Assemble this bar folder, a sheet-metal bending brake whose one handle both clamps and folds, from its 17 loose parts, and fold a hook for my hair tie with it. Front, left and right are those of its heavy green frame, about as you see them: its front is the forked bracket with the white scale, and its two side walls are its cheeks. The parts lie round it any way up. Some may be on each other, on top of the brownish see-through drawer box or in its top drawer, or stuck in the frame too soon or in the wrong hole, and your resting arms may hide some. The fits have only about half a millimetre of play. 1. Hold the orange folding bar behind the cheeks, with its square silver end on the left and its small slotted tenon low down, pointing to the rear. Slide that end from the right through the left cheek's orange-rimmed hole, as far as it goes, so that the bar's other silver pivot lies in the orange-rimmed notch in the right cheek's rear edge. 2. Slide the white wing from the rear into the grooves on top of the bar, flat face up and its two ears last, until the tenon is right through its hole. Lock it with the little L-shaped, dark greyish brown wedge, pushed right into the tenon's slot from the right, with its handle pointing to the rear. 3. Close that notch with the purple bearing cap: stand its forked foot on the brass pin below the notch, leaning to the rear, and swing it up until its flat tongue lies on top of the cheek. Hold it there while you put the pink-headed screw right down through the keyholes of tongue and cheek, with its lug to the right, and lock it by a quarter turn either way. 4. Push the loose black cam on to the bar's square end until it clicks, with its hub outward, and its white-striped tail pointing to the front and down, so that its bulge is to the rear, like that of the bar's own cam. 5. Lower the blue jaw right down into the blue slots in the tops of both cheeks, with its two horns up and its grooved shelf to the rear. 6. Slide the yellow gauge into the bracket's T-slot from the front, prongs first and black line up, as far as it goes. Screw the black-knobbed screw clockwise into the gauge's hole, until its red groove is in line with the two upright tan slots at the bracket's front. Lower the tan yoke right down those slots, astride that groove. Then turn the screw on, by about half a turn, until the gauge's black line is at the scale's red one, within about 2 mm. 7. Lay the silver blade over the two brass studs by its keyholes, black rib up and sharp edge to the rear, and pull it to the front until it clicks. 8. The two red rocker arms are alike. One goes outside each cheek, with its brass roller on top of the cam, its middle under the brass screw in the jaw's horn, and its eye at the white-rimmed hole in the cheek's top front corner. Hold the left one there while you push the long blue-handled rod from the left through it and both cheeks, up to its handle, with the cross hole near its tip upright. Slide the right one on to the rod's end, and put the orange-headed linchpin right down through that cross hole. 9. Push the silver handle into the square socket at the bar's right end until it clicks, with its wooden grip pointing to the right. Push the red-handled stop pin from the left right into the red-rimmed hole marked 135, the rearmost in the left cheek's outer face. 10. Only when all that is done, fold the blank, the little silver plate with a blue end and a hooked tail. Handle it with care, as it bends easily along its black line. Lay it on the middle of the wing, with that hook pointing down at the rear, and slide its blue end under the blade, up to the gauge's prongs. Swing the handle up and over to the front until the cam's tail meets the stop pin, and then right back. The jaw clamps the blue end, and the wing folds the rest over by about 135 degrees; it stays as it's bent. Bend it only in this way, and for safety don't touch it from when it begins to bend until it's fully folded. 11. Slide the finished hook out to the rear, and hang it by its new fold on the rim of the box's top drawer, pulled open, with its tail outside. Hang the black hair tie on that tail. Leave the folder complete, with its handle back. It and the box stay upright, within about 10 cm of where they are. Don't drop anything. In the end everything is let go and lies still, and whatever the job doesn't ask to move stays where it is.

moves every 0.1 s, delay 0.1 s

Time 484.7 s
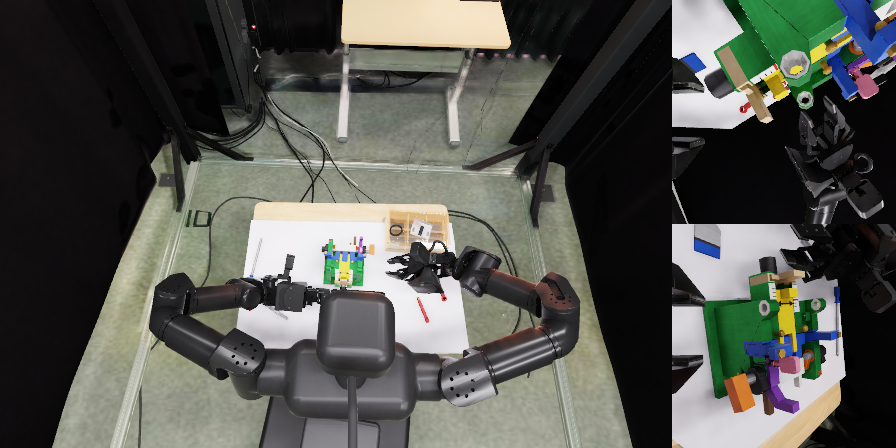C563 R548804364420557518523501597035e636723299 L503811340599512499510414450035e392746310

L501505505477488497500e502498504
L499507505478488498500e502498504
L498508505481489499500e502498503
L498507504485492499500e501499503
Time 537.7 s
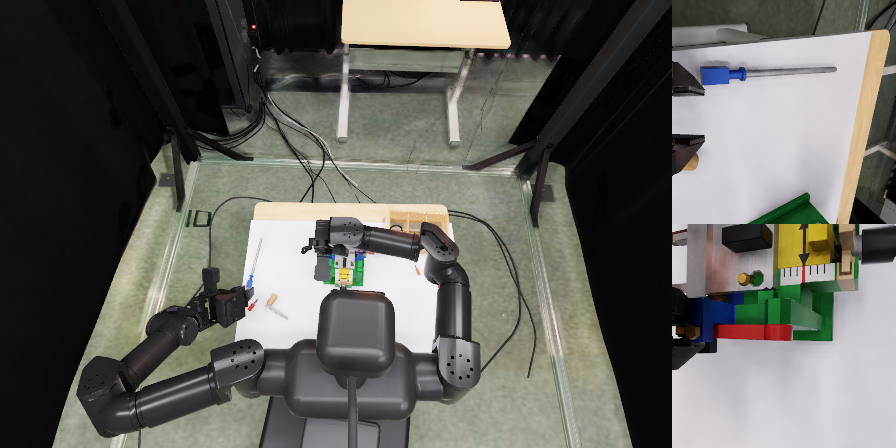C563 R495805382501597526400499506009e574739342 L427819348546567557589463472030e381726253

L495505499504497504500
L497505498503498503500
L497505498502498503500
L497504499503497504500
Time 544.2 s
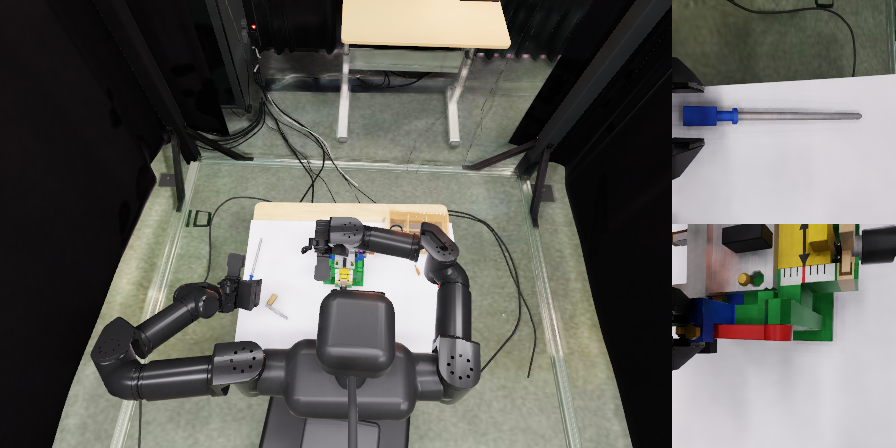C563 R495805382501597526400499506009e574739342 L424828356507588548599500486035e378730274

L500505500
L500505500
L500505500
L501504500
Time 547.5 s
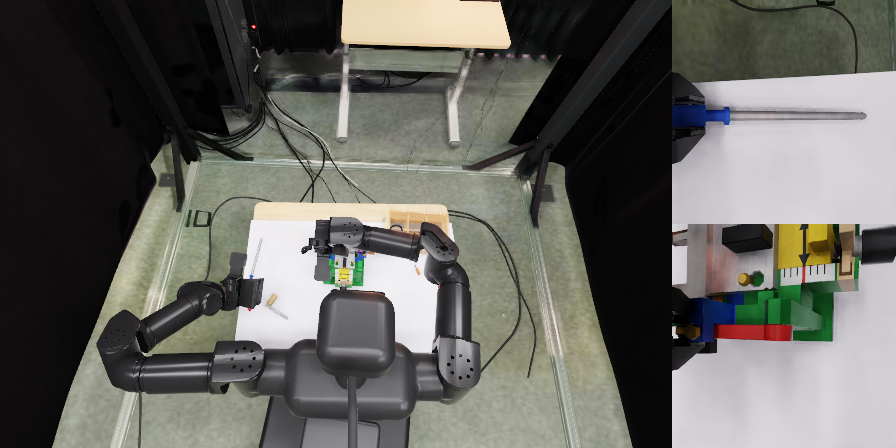C563 R495805382501597526400499506009e574739342 L424831358507588547599500486018e379731277

L501481501504502502490
L503481502507506505490
L505482504509509507490
L506484503510510508490
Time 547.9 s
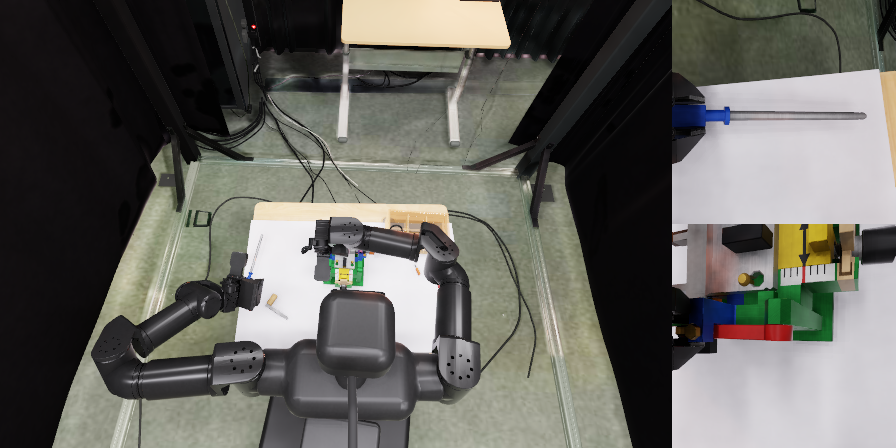C563 R495805382501597526400499506009e574739342 L425825359505585553598507480018e378730273

L506484504511510509490
L507487503511510508490
L508488503511510508490
L507490501511510508490
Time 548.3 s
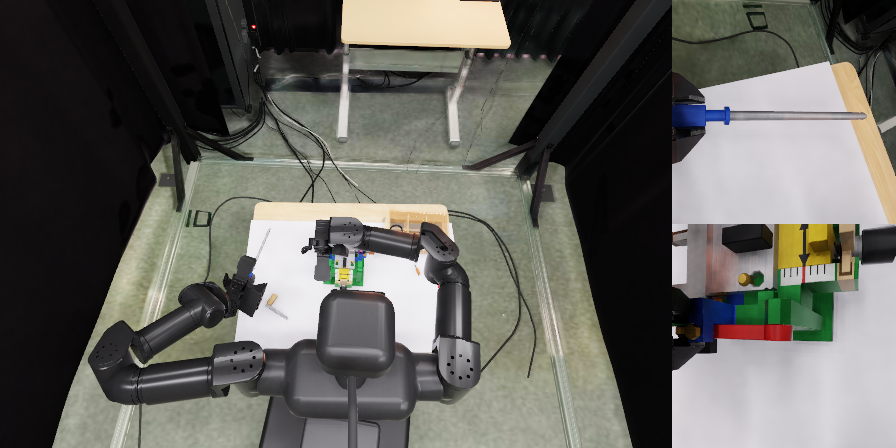C563 R495805382501597526400499506009e574739342 L427818361503575566592524469018e378730270

L508490502511510508490
L508493501510509509490
L508493502510509509490
L509494501510510508490
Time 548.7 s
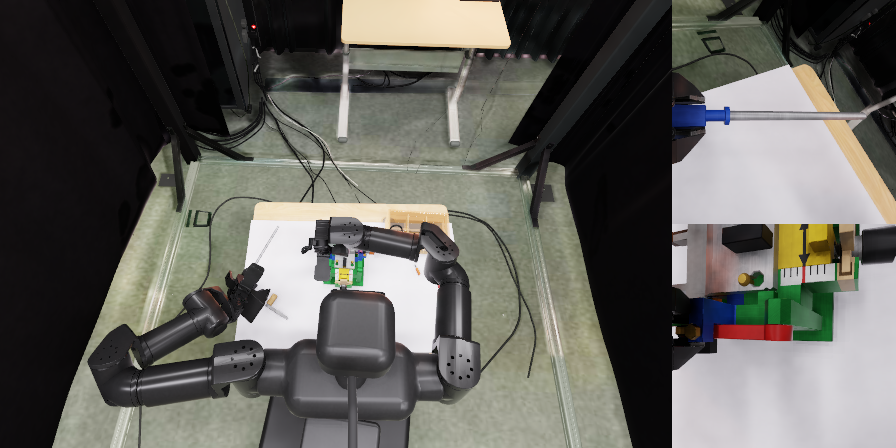C563 R495805382501597526400499506009e574739342 L429813363504563577583541462018e378730269

L509494502510510508490
L509495501510510509490
L509495501511510509490
L509497500510510508490
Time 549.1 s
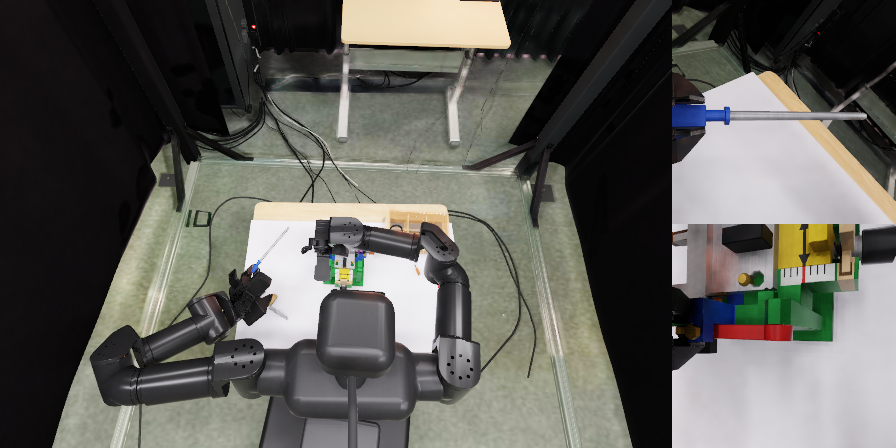C563 R495805382501597526400499506009e574739342 L432810365508551586570558459018e378730269

L507498500510510508490
L506498500510510509490
L506499500510510509490
L506499500509508508490
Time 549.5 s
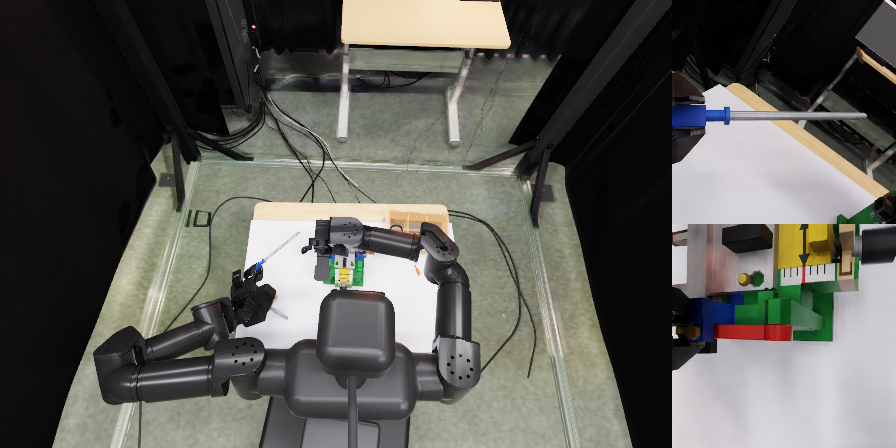C563 R495805382501597526400499506009e574739342 L435808366516537591555573460018e378730270

L504501499507507506490
L504501499506506506490
L501502498503503503490
L502501498504504503490
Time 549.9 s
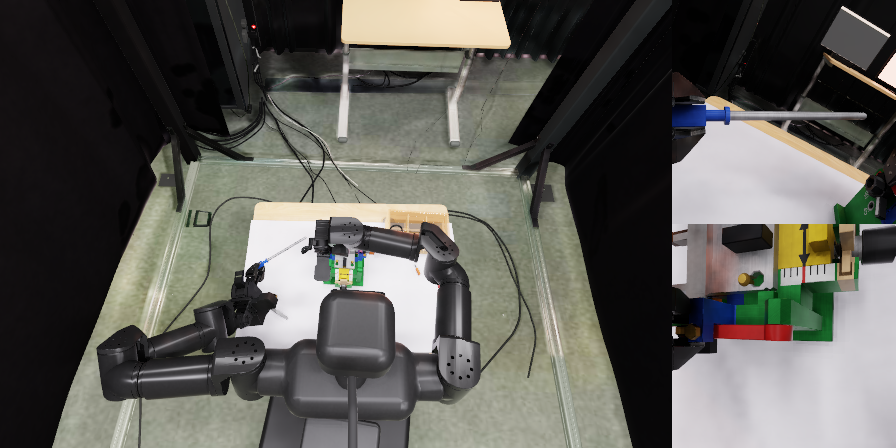C563 R495805382501597526400499506009e574739342 L437807367522529593545582464018e378731272

L502500499506505505490
L502502499505505505490
L502502499504505504490
L502501499505505504490
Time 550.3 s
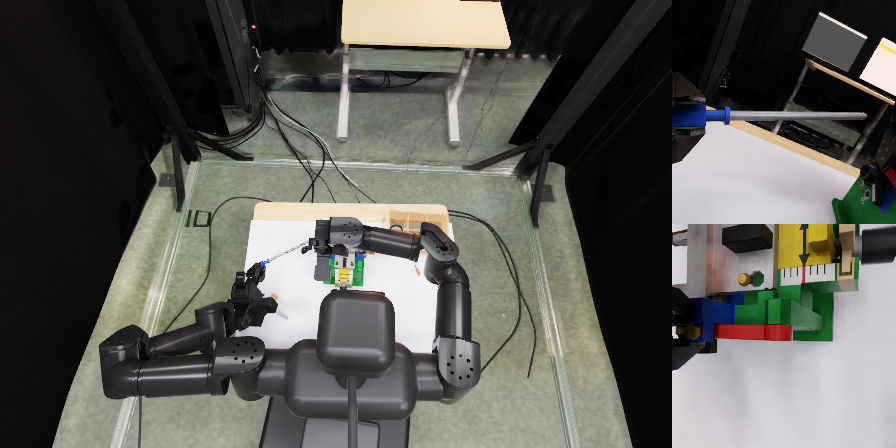C563 R495805382501597526400499506009e574739342 L438806367526523594537587468018e379732273

L503500499506506505490
L503501498507507506490
L503501499508507507490
L503502499508508508490
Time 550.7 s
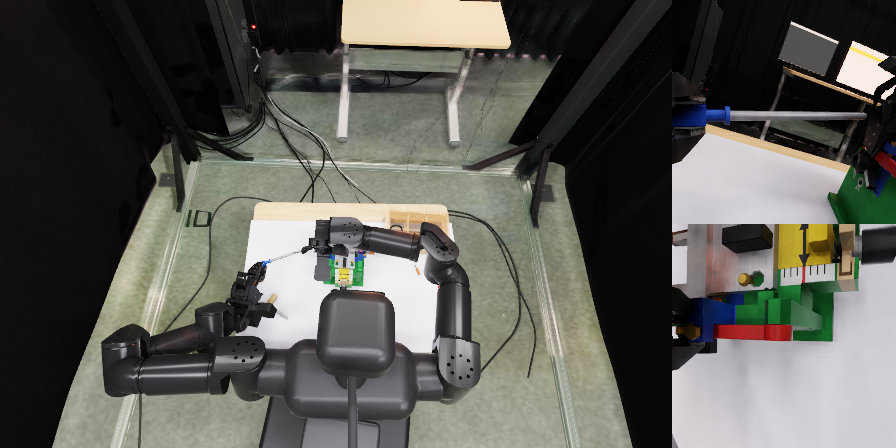C563 R495805382501597526400499506009e574739342 L440805367533515593528593475018e379733274

L502501499506506506490
L500502498507506506490
L502501498509509508490
L501502498510510509490
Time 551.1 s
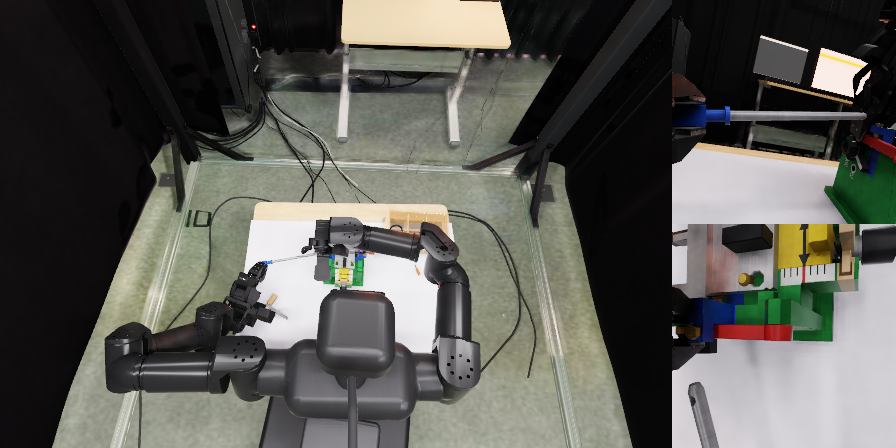C563 R495805382501597526400499506009e574739342 L441805367544507590514598485018e379734277

L501502499511510509490
L500503499509509508490
L499503499508507508490
L499502499504504504490
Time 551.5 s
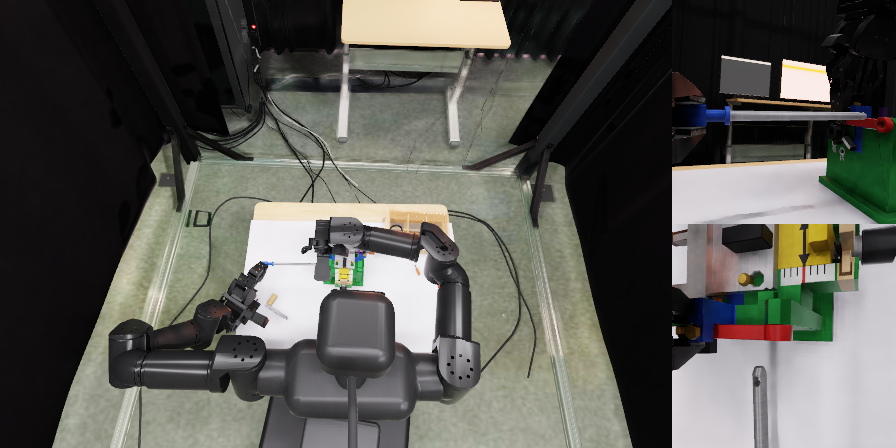C563 R495805382501597526400499506009e574739342 L441805367553500584503600498018e379735279

L500502499
hold
hold
hold
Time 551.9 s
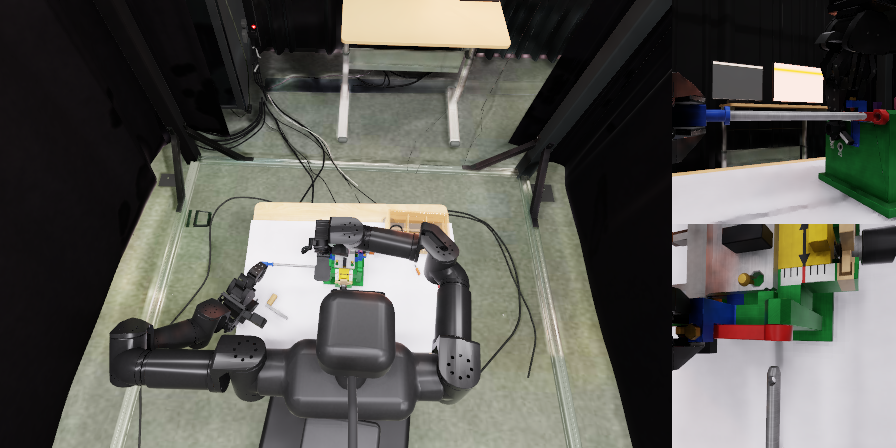C563 R495805382501597526400499506009e574739342 L441805367555500583501600500018e379735279

L501501499
L502501498
L503501498
L503501499
L503501499
L503501499
L504501498
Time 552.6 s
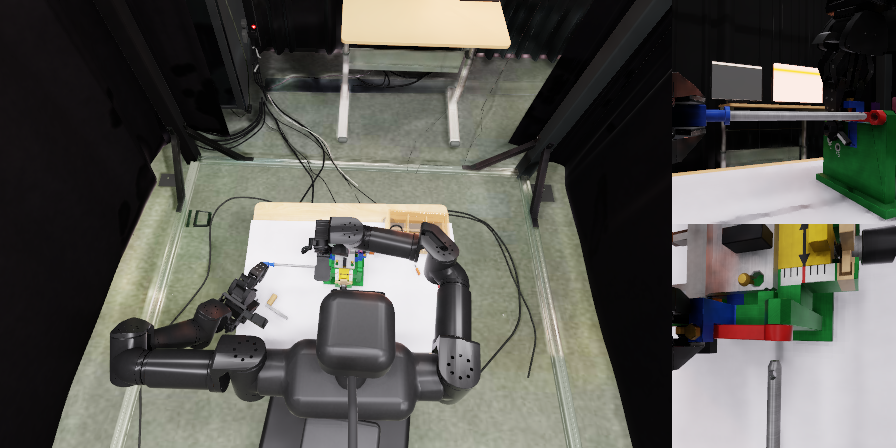C563 R495805382501597526400499506009e574739342 L442805367555500583501600500018e379736279

L503501498
L503501499
L503501499
L504501499
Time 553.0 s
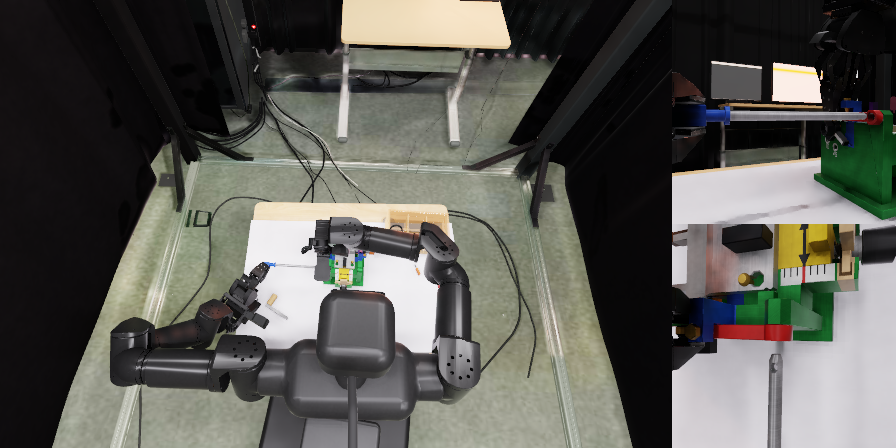C563 R495805382501597526400499506009e574739342 L443805366555500583501600500018e379736280

L503501499
L502501499
L502501499
L503501499
